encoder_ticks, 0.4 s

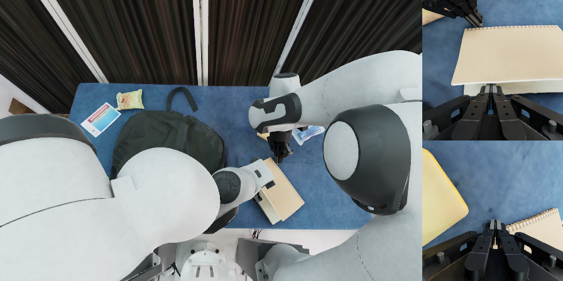R joints 5 22 -1 -134 -8 124 26, 366 -248 22, -52 -16 -84, -72 -44 53, 1. L joints -43 11 -15 -161 -9 196 -35, 254 -137 73, 22 -35 -91, -85 -53 0, 2. Camera 95 11 844, 37 0 -93, 5 -100 2
2102,2301,2040,524,1955,3455,2347,1,1557,2178,1878,221,1946,4280,1646,2

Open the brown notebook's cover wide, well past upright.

2080,2295,2041,534,1982,3439,2301,0,1432,2123,1964,258,1836,4201,1689,0
